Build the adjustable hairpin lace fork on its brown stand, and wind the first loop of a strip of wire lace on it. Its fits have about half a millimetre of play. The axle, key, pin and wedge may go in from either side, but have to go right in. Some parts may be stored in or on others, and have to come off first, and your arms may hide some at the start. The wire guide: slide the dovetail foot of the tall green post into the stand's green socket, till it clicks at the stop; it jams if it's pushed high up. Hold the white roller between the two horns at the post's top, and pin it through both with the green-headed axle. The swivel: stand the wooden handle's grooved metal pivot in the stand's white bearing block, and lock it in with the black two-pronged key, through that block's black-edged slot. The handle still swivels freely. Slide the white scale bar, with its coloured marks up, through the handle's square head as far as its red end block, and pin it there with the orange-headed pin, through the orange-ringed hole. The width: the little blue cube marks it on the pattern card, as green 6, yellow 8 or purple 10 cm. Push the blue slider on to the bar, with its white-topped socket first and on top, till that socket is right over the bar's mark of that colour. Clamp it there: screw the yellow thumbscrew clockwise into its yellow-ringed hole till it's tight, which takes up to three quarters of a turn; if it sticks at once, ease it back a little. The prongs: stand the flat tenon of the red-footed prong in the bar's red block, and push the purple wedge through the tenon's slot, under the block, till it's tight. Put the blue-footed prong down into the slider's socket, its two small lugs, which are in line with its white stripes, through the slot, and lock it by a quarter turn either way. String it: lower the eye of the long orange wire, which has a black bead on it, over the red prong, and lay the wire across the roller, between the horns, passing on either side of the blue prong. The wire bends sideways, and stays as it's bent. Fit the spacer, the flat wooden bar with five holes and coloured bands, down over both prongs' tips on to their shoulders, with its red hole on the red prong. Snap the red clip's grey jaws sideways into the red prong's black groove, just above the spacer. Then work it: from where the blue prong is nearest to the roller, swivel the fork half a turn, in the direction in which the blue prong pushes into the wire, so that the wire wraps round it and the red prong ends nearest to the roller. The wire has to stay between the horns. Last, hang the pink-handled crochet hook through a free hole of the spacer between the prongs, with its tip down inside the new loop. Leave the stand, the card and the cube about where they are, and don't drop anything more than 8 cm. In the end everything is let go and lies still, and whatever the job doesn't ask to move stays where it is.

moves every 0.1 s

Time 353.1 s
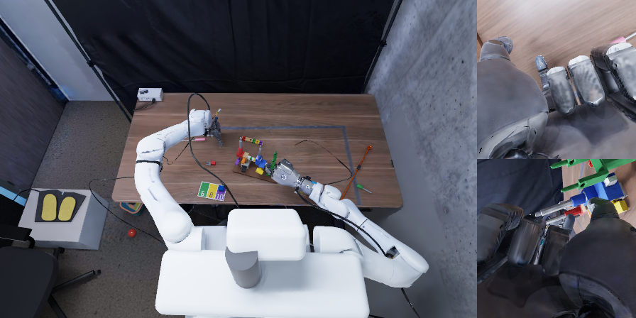C561 R535780396482557580571564470027e632738280 L467807443501586449470549582037e420701364

R501475502497507510500 L462491504505492504500
R501475503497507510500 L462491503505492504500e478497487
R501474503496508510500 L459492502505492505500e479498486
R501475503496507509500 L463493501504492504500
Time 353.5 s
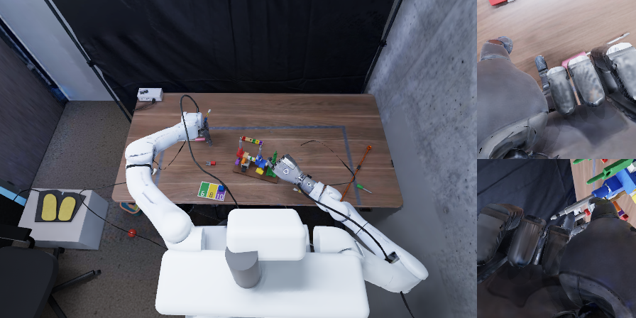C561 R535772397482559579560570461027e630739276 L454805444500589454460542581037e413700361

R501475503495507509500 L463495499504492504500
R501474504494507509500 L461493500505492504500
R501475503495506508500 L462493500504492504500
R501474504494507508500 L461494498504492505500
